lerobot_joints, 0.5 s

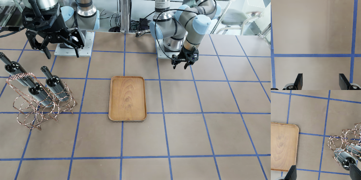R joints 96 -88 78 -86 -92 -3, 516 -199 431, 9 -1 -100, 14 -99 2, 88. L joints -70 -66 -144 -59 90 21, 300 340 122, 0 0 -100, 1 -100 0, 64. Camera 872 11 825, -50 6 -86, 2 100 6
{"right_j1.pos": 95.5, "right_j2.pos": -88.1, "right_j3.pos": 77.6, "right_j4.pos": -86.1, "right_j5.pos": -91.6, "right_j6.pos": -2.8, "right_grip.pos": 100, "left_j1.pos": -69.7, "left_j2.pos": -66.3, "left_j3.pos": -143.7, "left_j4.pos": -58.9, "left_j5.pos": 89.6, "left_j6.pos": 20.9, "left_grip.pos": 73}

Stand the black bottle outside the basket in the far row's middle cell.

{"right_j1.pos": 95.5, "right_j2.pos": -88.1, "right_j3.pos": 77.6, "right_j4.pos": -86.1, "right_j5.pos": -91.6, "right_j6.pos": -2.8, "right_grip.pos": 100, "left_j1.pos": -69.4, "left_j2.pos": -65.6, "left_j3.pos": -144.3, "left_j4.pos": -59.2, "left_j5.pos": 89.9, "left_j6.pos": 21.2, "left_grip.pos": 73}
